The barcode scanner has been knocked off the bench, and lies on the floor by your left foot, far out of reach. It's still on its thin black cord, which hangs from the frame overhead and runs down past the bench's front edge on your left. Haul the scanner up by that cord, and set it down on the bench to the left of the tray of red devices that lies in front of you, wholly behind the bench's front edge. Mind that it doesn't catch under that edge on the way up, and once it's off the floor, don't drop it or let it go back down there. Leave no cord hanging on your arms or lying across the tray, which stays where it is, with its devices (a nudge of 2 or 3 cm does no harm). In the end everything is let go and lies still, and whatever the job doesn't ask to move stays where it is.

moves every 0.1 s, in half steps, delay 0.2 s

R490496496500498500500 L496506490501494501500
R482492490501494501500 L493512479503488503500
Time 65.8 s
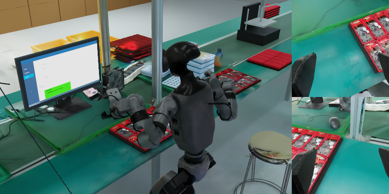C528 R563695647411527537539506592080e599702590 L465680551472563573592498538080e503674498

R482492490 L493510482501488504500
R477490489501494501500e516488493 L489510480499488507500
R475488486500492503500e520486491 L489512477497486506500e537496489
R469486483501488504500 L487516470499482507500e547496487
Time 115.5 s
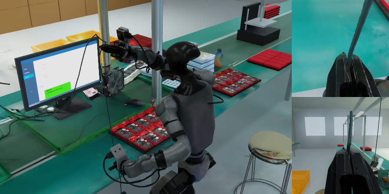C528 R457602540431465436432500573003e523643589 L467727529456546577581484556003e532693504

hold
hold
hold
hold
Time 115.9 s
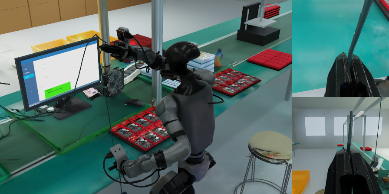C528 R457602540431465436432500573003e523643589 L467727529456546577581484556003e532693504

R497512503503502497498 L503496489501496501498
R494522506506502492498 L506494477501492501498
R496526504507502490498 L504492473501492501498
R496530501508502489498 L504488470501490501498
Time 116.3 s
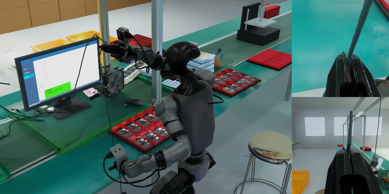C528 R457602541431465437432500574003e523643589 L467727528455546577581484557003e532693504

R496530499508500489498 L504488467500490503498
R494530500508500489498 L506486463500488503498
R493530501508502489498 L507486462501488504498
R494532503508502489498 L507486462503486503498
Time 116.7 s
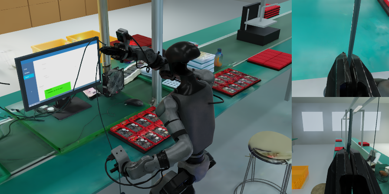C528 R456605542429471436434500575003e523644591 L468726524451546574578485561003e534692504

R494530503510500487498 L506486460503486503498
R496530501508500486498 L506486460501486501498
R496524499506500489498 L504490470500490503498
R496526499506500492498 L506490472500490503498
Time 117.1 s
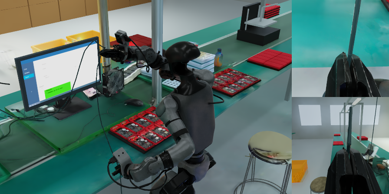C528 R455609543426478437435500576003e523645593 L469724518446545571574485566003e536691504

R496528501507500490498 L507488467500490503498
R494530503508502489498 L508486460501488501498
R494530503507502487498 L507486459501486501498
R494532503507502487498 L508486458500486503498
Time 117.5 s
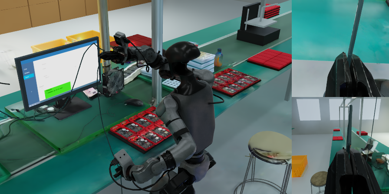C528 R455612544425483436435500576003e523645593 L469723514442545568571485569003e537690504

R494532503507500487498 L508486458500486503498
R494532503508500489498 L508486458500486503498
R496524501506500492498 L507488467500488503498
R494526503506500489498 L508488469500488503498
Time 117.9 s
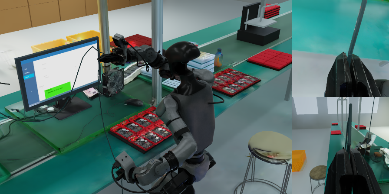C528 R454616545423490437437500577003e523644594 L470721508438544564566485574003e538689504

R496528504506502489498 L508486466500488503498
R494532506507502487498 L508484460500486503498
R496532501507500487498 L508482458500486503498
R494532503507500487498 L508482458500486503498
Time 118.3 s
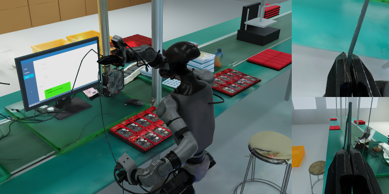C528 R453619546422495438438501578003e523644595 L471720504433543561561485578003e539689504

R493532504508502486498 L510482456500486503498
R494530503510502487498 L508482458499486504498
R497524503507500490498 L507484467499490504498
R497526503504500490498 L506480472499490504498
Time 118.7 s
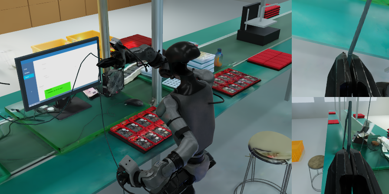C528 R452623547421502439439501579003e523644595 L472718498429542556556485582003e539688504

R497528503506502489498 L507474470500490506498
R496532504507502487498 L507468467500488506498
R496534504508502486498 L508468466501488507498
R494532506508502486498 L508468466501488507498
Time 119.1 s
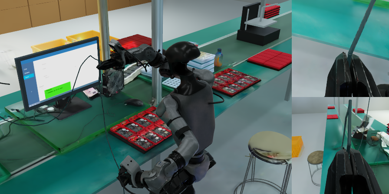C528 R452626548421507439439501579003e523643595 L472716494426541553552487584003e540687503

R494534506510502487498 L510468465501486507498e508480494
R494532506508502489498 L508468466499486507498e510478496
R496532507508502489540 L506466475500490508498
R497530508508502489540 L503464483500492511498
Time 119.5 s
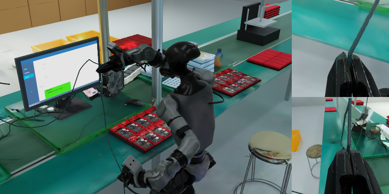C528 R451630549421515441440501580003e523642594 L473711490421537549548487587003e541685503

R497532508508502489540 L503458483500492511498
R497532508508504489540 L503454486499492513499
R496532510508504489534 L503454486500492511499
R497532511508504489518 L503454486500492511499
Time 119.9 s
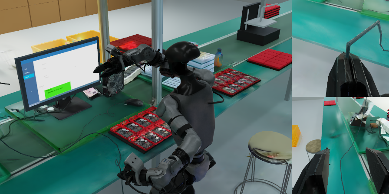C528 R451634550421521442441502581053e524642594 L473707488418533546545489588002e542684503

R497532511510504490505 L503454486500492511499
R499524507507502493500 L503466489500494508499
R500524511506502494500 L503466489499494510499
R503526514504502493500 L503462489499494510499
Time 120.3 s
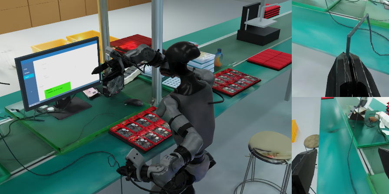C528 R450637551421526444442501582079e524642594 L473701487415527545544490589003e543682503

R506526514507504493500 L504456487497494511499
R507524510507502493500 L504454487499494510499
R509526508507502493500 L504454487500492511499
R509528508504502493500 L503454489500492511499
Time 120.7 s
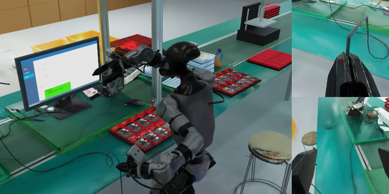C528 R451640554421529446444501583079e523644596 L473696487413523544543492590003e544682503

R509526508504500493500 L503454489499492513499
R507518504503500494500 L504464490499494510499
R508516506 L504464490499494510499
R511518506 L504460490499494510499
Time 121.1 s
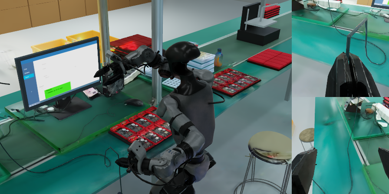C528 R451643556421532448445500584079e522646598 L472690487411518542541494591003e545681503

R514520508501500496500 L506454489499494510499
R516518507 L506454489499494510499
R516518507503500497500 L506454489497494511499
R516516507 L504452490497494511499
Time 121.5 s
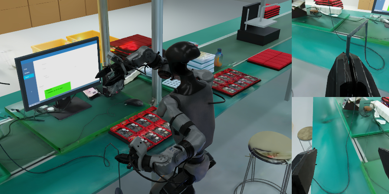C528 R452646559420533450447500584079e522649601 L472685486409513540540495591003e546680504

R516516507501500496500 L504452490497494511499
R514512503 L506464492499494510499
R514512503 L506464492497496508499
R514512506500500497500 L506460492497496508499
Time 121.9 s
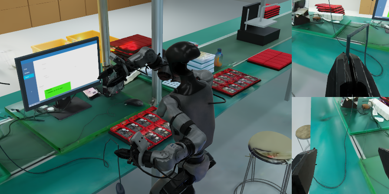C528 R454648561420534451448500585079e522652604 L472679486408508539539497592003e546678503

R516514510e497526506 L506454492497496508499
R517514508 L504452493499496510499
R516514510501502499500 L504452493497496511499
R514514508 L504452493496496510499
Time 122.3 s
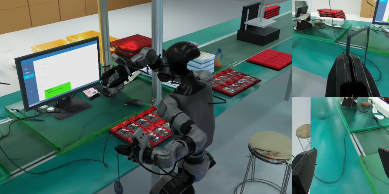C528 R456649563420535451448501585079e522655606 L472674486408505538538499592003e547677503

R516514507 L506452494496494510499
R514512500 L506462494496496507499
R513512501500498500500 L506462494497496508499
R514512506 L506460492496496507499
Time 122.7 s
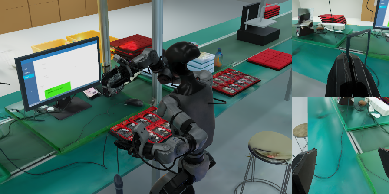C528 R458651566419535453450500587079e522659607 L472668486407501537537501593003e547676503

R516514507501500499500e506512517 L506454492497496508499
R517512506e507508518 L506452494497496508499
R517514503500498497500 L507452493496496510499
R517516500 L507452493496496510499
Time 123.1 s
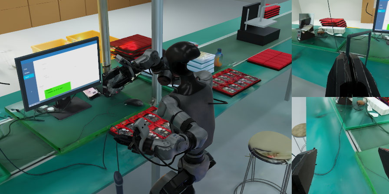C528 R459653569418534455452499588079e522661609 L472663486407498537537503593003e547674503

R517516506499500499500 L506452494496496510499
R514510503 L506462492496494507499
R514508500e507504516 L506462492496494507499
R514510500e509502520 L507460493496496507499
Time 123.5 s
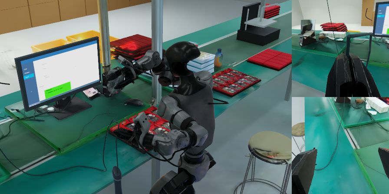C528 R461655572417534456453500588079e524663612 L472657487407494537537506593003e547672502

R516514501500498497500 L506454494497496508499
R517516500 L507452493497496508499
R517514503501498499500 L507452493497496508499
R517512506500500500500 L508452491496496510499
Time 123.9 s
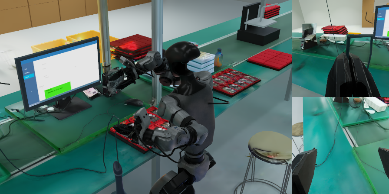C528 R463656574417534457454500589079e525665615 L472653487408492537537508593003e547670502

R517510506 L508452491497494511499
R514506503e510502518 L508460491497494508499
R514506503e511498520 L504462499496496507499
R514510503499500499500 L500462503496498507499
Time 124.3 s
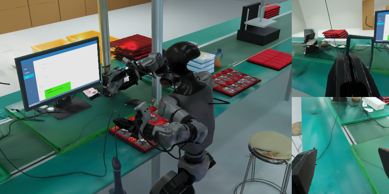C528 R466658576416534458455500590079e526668617 L472647487408489537536510593003e546668501

R518510499 L497458506497498508499
R518512507500500500500 L497456508497498508499
R520510508500500500500 L499456510497498508499
R518510507500500500500 L499458510496498507499
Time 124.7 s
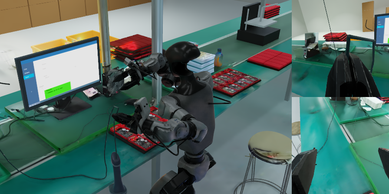C528 R468660579415534460457500590079e528669620 L471642488408487538536512592003e546666501

R516506504 L500464506496498507499
R514506506500500500500 L496472510497498506499
R516506507500502500500 L490478516497500506499
R517508508 L487480521
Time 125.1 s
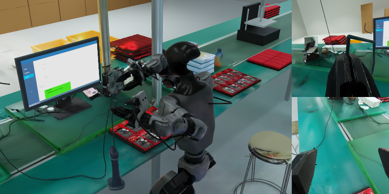C528 R470661581414534461459499591079e530671622 L470638491409485539537514592003e545664500

R518508507499502501500e516508516 L487482521496500504499
R518508510e517508517 L487482521e492504494
R518506504497500500500 L486482523497500503499e489504494
R517506500497500500500 L489484520497500503499
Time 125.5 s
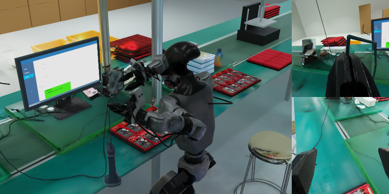C528 R473662585413533464462499592079e532673624 L466636496410484541539515591003e544664500

R517506506 L487488516
R517506508499502501500 L487490516497500503499
R517504508 L487490518
R516504507499502501500 L487490518500500503499
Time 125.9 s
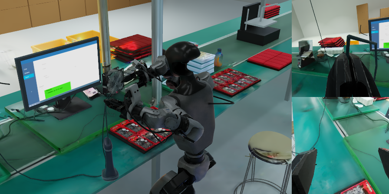C528 R475664587412533466464499593079e535675626 L463635501411485543541517590003e542665499

R517504508 L486490520500500503499
R517504508499502501500e518502516 L486490520500502503499
R517504508499502501500e521502516 L486492517e482508493
R510504501 L492490509e486510494
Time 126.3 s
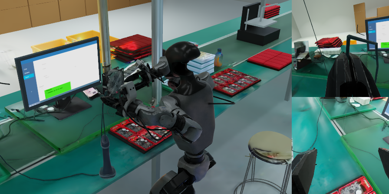C528 R478665589411532468466498594079e538676628 L460636506412486546544517588003e540665498

R510504499497500500500 L490492507499498504499
R511504506 L487492507497498503499
R516506510497502500500 L484492513
R516506510497502500500 L484494513499498501499
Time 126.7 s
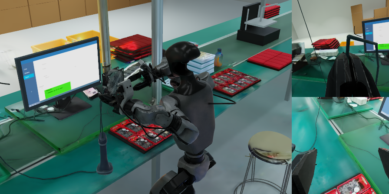C528 R480666591410532470468498595079e541676631 L458635511414486549546517587003e537666497

R516506504497502500500 L483494514
R516506501496502501500 L482494516499500501499
R514504503 L482494516
R510502499 L489492506
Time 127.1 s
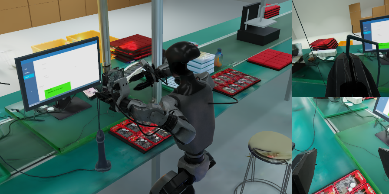C528 R483667595409531474472497596079e547675635 L454636515415487550548519586003e534665496

R510502501497500500500e528480514 L489490506501498504499e483506497
R511504506497502500500e533480515 L486490509501500504499e479506496
R514502508497504500500 L482492513500500503499
R514502503 L482494510
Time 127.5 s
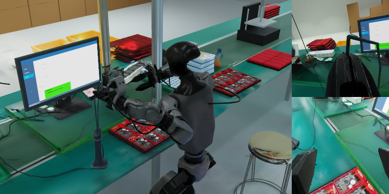C528 R485668597408531475473498596079e553672638 L452636520416487553550518585003e531665495

R513502507496502501500 L482494510499498501499
R513502507496502501500 L480494511
R513502510497504503500 L480492511501498501499
R507500507 L486492500
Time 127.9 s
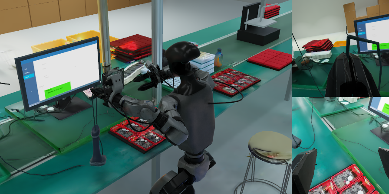C528 R488669599407531477476498597079e560669640 L449636525417489555553519583003e527665495

R509498508 L486494503501498501499e482506499
R510498513497504503500 L483496506e477506500
R511500517499506504500 L479498510499498501499
R511498514499504504500 L479498504
